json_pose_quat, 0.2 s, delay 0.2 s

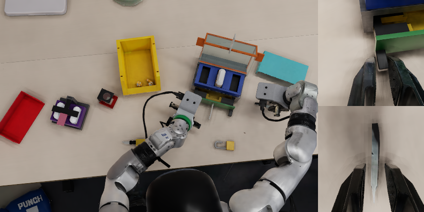R 275 -360 13, 8 16 -98, 89 -45 0, 22. L 328 -116 13, 63 -47 -62, -59 -80 0, 14. Camera 92 33 930, 26 -5 -96, -18 -98 0
{"right": {"position": [0.275, -0.360, 0.013], "rotation": [0.047, -0.847, -0.524, -0.078], "gripper": 0.022}, "left": {"position": [0.328, -0.116, 0.013], "rotation": [0.137, 0.855, -0.281, 0.413], "gripper": 0.014}}

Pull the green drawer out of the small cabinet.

{"right": {"position": [0.274, -0.360, 0.011], "rotation": [0.047, -0.848, -0.522, -0.075], "gripper": 0.021}, "left": {"position": [0.290, -0.099, 0.013], "rotation": [0.133, 0.858, -0.285, 0.406], "gripper": 0.000}}
